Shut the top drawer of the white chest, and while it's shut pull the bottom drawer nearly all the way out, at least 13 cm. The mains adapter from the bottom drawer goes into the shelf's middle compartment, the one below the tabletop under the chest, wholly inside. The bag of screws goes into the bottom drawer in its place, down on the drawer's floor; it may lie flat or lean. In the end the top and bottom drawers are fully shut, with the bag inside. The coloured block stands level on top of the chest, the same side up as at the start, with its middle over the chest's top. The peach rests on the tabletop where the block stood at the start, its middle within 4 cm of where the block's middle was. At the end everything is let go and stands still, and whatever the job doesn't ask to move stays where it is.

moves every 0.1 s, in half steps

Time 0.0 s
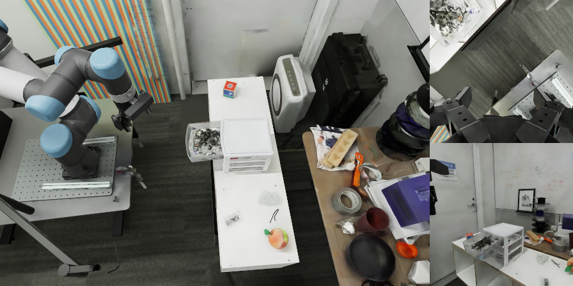C563 R430707377503600500437502423085

R516530501496488487487
R531560505490474473487
R550600509484458456469
R558614512482452449479
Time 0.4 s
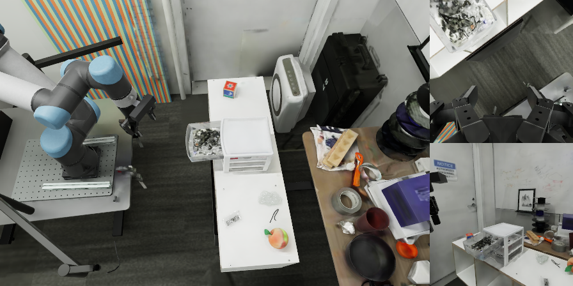C563 R437719377522597495452507413062

R564626512481448445462
R564626515481446445477
R562628513481446445461
R558618512482452452476
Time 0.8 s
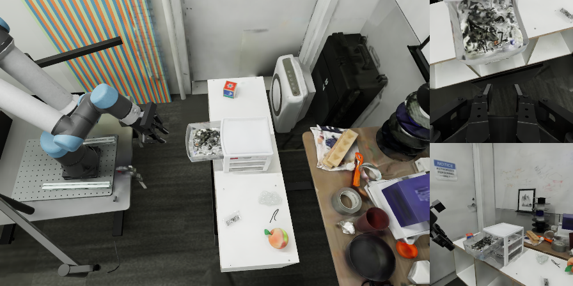C563 R449741379556583497486506401022

R537584508488466466481
R540564508493474476487
R548552508493478479491
R565546508494484486491
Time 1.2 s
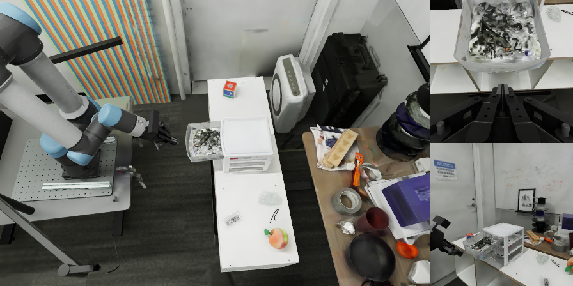C563 R458752380569572503503501400002

R567528506497492492500
R569508506
R569508506
R579502507
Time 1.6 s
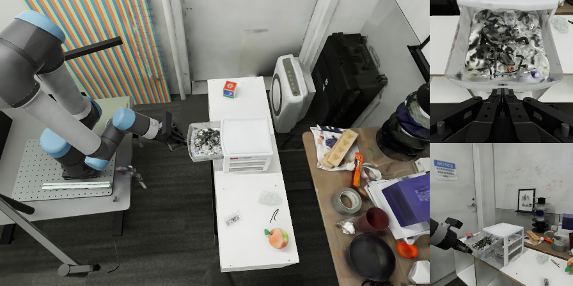C563 R471754381571570504505500400001

R588500507
R593498507
R593500507
R591500507
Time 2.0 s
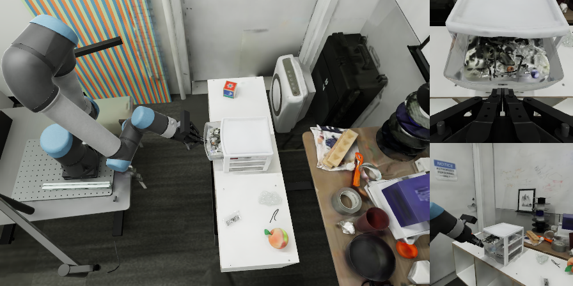C563 R488753382571570504505500400001

R588502507
R562502505
R541504504
R514504503
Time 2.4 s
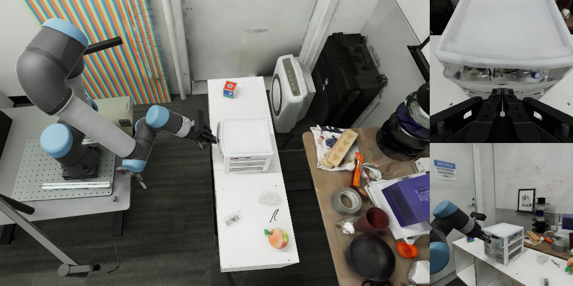C563 R499753382571570504506500400001

R506506503
R497506503
R497506503
R497506503
R497506503
R497506503
R497506503
R500506503
R503506503
R504504501
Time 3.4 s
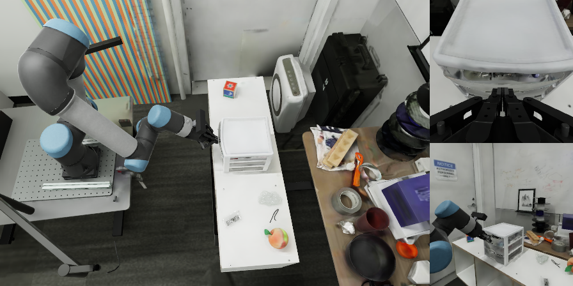C563 R500753383571570504505500400001

R501506501
R476512499500500503514
R452518498500500503508
R446544495499500510529
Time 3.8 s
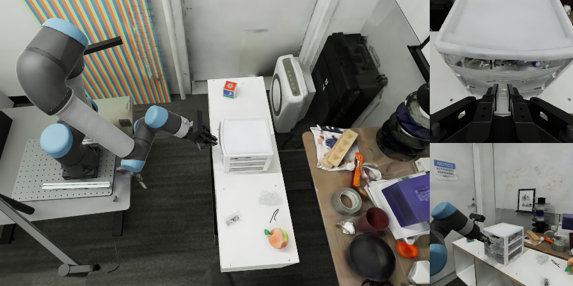C563 R496755382570571504505500400013

R459564494499500516518
R480584492499500521540
R490588490499500521529
R500576492499500518532
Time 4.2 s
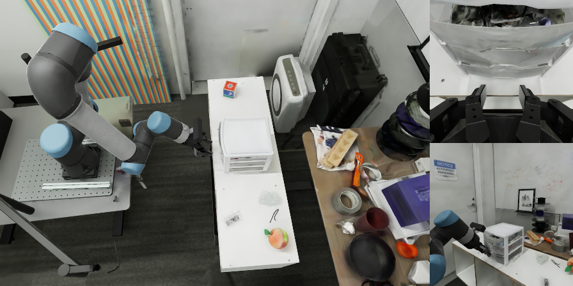C563 R492769381561579503506500400051

R500562494499500516520
R499532499500500508511
R499514499
hold
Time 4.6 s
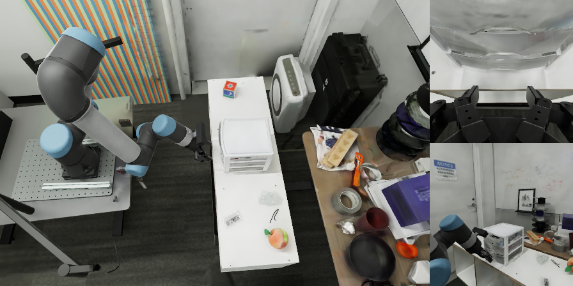C563 R492775381557582503506500400066

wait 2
R517512500
R533522501
R541528501
R537526502
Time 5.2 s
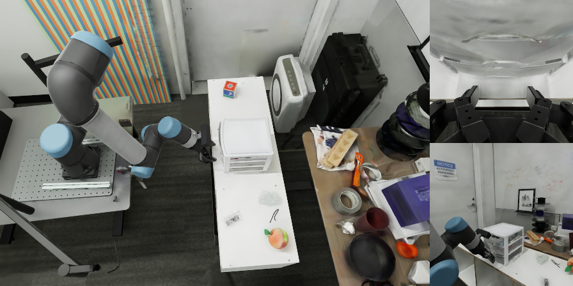C563 R497779381557582503506500400066

R528520502
R524516504
R514508503500502500490
R510506501500502500490
